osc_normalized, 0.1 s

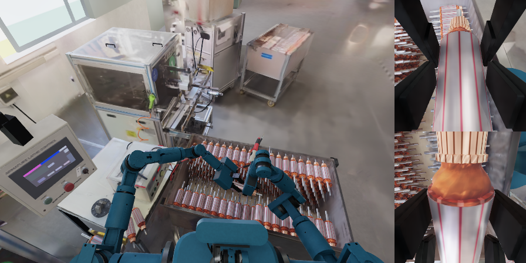R 418 -154 236, 2 7 -100, -94 33 0, 47. L 430 -121 249, -25 -71 -66, -94 34 -1, 46. Camera -116 59 1202, 70 5 -71, 5 -100 -2

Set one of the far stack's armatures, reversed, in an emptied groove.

[0.000, 0.000, 0.000, 0.000, 0.000, 0.000, 0.95, 0.000, -0.003, 0.006, 0.000, 0.000, 0.000, -0.69]
